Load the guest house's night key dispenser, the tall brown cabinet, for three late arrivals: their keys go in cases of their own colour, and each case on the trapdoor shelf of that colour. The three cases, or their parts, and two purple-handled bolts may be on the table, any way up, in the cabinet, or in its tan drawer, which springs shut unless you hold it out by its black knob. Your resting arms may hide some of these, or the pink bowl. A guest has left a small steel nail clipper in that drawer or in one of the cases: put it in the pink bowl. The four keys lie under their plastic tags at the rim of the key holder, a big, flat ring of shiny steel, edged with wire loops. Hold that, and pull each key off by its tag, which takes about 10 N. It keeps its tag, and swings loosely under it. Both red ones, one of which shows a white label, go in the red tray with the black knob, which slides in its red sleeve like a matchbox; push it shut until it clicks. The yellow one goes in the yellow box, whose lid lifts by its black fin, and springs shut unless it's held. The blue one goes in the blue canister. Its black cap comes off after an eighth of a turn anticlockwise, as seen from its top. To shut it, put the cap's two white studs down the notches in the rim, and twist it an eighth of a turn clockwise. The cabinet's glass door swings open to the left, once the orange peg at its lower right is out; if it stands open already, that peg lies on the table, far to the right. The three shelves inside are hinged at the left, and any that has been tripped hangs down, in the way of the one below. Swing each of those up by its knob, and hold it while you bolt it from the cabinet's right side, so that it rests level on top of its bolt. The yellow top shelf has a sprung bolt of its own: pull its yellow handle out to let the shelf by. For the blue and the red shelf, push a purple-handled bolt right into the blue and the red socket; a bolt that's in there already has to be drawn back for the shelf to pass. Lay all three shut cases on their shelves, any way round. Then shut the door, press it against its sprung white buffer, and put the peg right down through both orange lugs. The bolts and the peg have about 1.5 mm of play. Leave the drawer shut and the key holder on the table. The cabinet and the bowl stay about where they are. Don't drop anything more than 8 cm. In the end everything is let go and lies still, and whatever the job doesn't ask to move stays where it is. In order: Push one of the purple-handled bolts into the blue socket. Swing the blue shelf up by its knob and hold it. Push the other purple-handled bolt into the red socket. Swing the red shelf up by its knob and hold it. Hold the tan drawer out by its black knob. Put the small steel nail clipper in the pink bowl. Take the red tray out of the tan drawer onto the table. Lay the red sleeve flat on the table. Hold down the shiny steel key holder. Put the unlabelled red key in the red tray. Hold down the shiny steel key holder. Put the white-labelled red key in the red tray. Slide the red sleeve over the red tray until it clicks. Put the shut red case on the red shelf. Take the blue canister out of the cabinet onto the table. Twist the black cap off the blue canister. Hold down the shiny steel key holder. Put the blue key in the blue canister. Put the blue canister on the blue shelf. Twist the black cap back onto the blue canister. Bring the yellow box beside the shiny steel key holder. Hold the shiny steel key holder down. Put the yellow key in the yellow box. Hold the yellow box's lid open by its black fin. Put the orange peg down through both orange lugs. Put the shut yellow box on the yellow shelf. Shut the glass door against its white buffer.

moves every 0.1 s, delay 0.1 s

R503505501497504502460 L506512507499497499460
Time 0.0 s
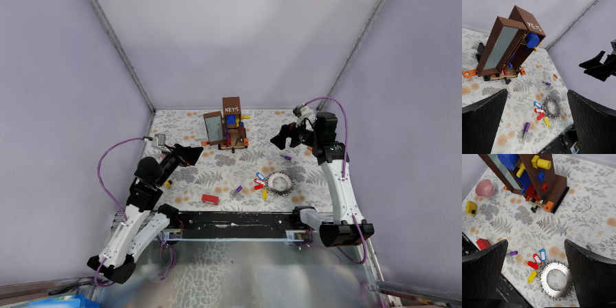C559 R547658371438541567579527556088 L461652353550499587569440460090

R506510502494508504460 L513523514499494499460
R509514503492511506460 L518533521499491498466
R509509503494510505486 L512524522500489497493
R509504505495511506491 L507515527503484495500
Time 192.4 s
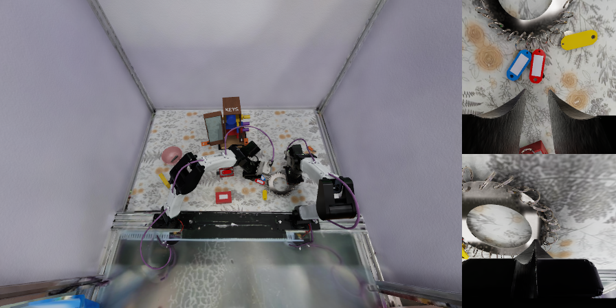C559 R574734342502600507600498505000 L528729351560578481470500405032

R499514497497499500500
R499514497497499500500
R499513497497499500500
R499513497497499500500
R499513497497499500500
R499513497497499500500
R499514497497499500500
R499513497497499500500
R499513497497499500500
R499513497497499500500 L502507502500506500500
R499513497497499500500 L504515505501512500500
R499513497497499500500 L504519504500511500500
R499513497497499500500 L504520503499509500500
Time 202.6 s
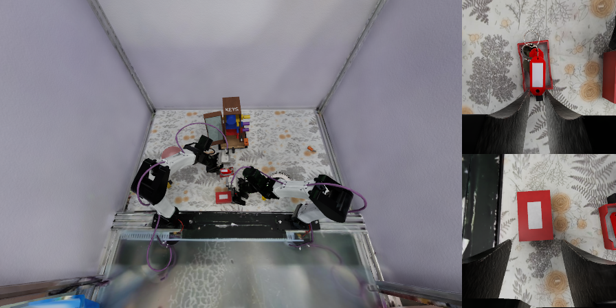C559 R494726327418557499499500600077 L481728362567574501501501400022

R491494496501494505500 L502495502
R491494496501494505500 L502495503
R491494496502494505500 L502495503
R492494497502495504500 L502495503
R494495498501497503500 L502495503
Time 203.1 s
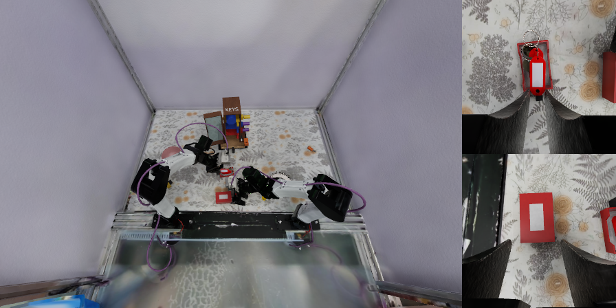C559 R493726326417556497496500600077 L481728362567574501501501400022

R495495498501498503500 L502495503
R495496498501498502500 L502495502
R496496498501498502500 L502496501
R496496498 L501498500
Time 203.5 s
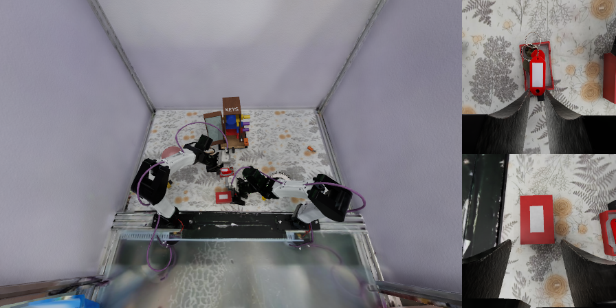C559 R493726326417555496495499600077 L482727362568574501501501400022

R496497499 L501498500
R496497499
R497497499 L501498500
R496496499
R496496499
R496496499
R496496499
R496497499
R497497499
R497497499
R497497500
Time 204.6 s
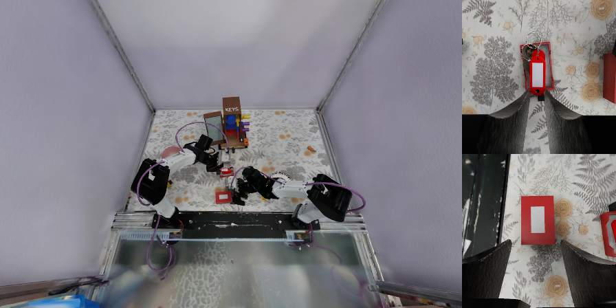C559 R493726326416555496494499600077 L482727363568574502501501400022

R497497500
R497497500
R494505500 L504498499501500499490
R490512501500498502500 L507496499
R487519501 L507496499
R487521502 L505496500
R489511501501499503500 L505499504502499506490
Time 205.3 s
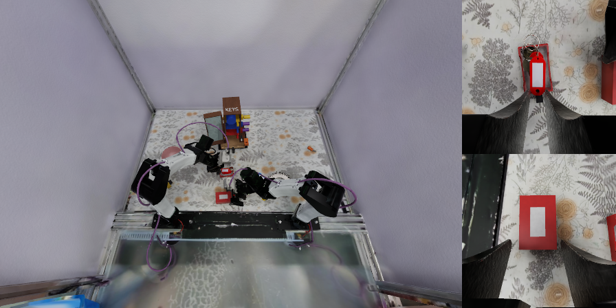C559 R491731326417555494493500600077 L483727362568574501500501400022

R493502501502499504500 L505501507503499513490
R496496501501500503460 L505507506502499516490
R498497500501500502460 L501518501499498517490
R500499499500500501460 L490532495495496513490
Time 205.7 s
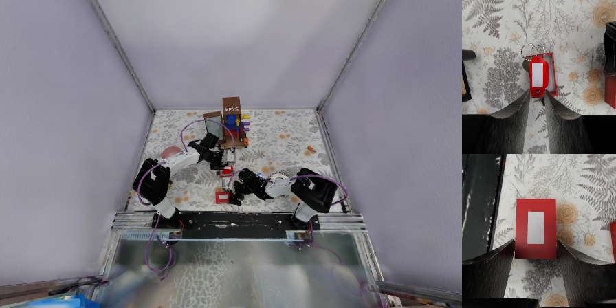C559 R488732326416554494492499600060 L487723364562578504497507400022

R501500499500500501460 L484536493493495507490
R501500500500500501460 L486528495495496503490
R501500499500500501460 L488523495495496502490
R500499499 L492518497496497502490
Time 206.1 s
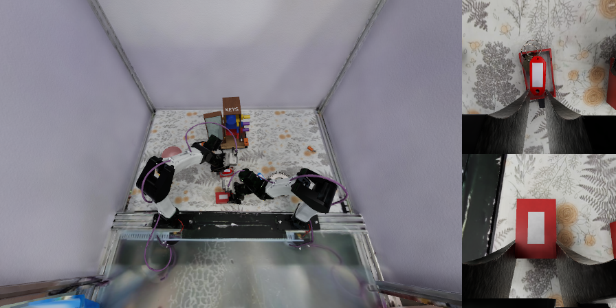C559 R488732326416554494492499600055 L485728363557582503498505400022

R501500499 L493517496496497502490
R499485501 L493517496496497502514
R497470502501500502490 L493517496496497502507
R495459503501500503490 L492517496496498502506
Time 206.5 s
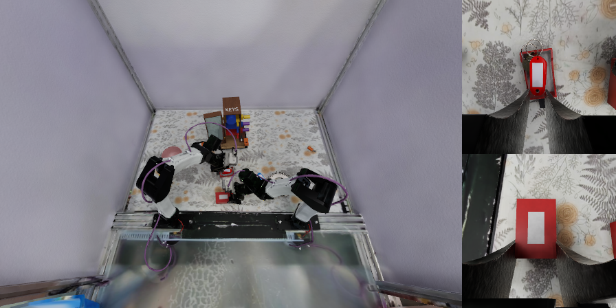C559 R489732326416554493492499600055 L485728363557582503499505400026

R493461504502500504490 L492517495496498502500
R494471504502500503490 L492517495496498502500
R498487501 L494503498497498502500
R500494500 L496488500499498501500
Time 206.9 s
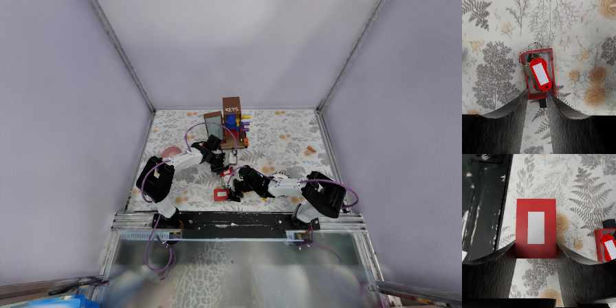C559 R487724327415552494492497600055 L485728363557582503499505400028

R498491502 L496484501
R497489502 L497474502
R496489503 L496469501
R507486513 L490481497499497496506
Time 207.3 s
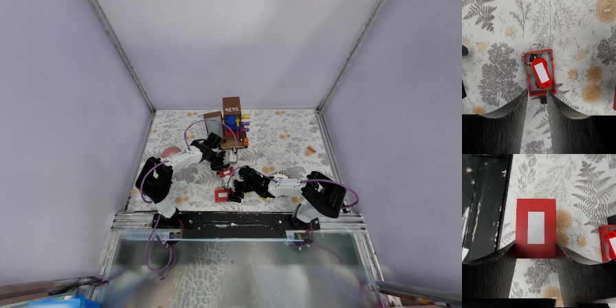C559 R488725326416553494492499600055 L486724364557582503499505400028

R519484522 L486495494498497493506
R528482530501500502490 L482508491496497489505
R526482527 L486515489495498490500
R526482521501497501490 L491513492497499487500
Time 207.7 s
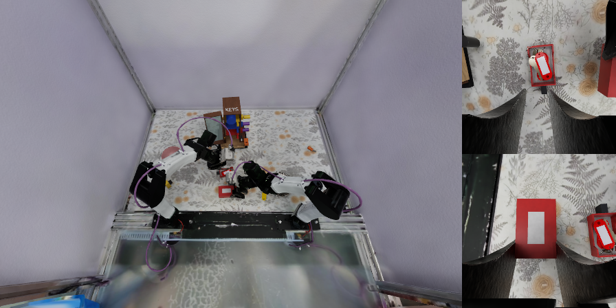C559 R494724333415553496494499600055 L482720363561579506503505400034

R526481519501494501490 L496507495499500484500
R530478523501494501490 L495504496501500481500
R523480519501495501490 L498501498501500484500
R523485517500494501490 L498501497501501483500
